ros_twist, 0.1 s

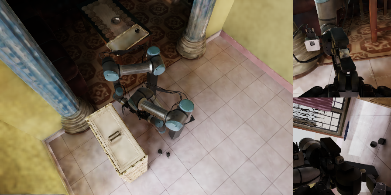R 299 -4 325, -50 86 -14, 25 -1 -97, 72. L 296 5 329, 36 -78 -51, -93 -28 -23, 37. Camera 540 727 2162, -19 -41 -89, -91 42 0

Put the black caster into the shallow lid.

right_twist: {linear: {x: -0.007, y: 0.008, z: -0.001}, angular: {x: 0.00, y: 0.00, z: 0.00}}
right_gripper: {position: 0.068}
left_twist: {linear: {x: 0.000, y: 0.000, z: 0.000}, angular: {x: 0.00, y: 0.00, z: 0.00}}
left_gripper: {position: 0.000}
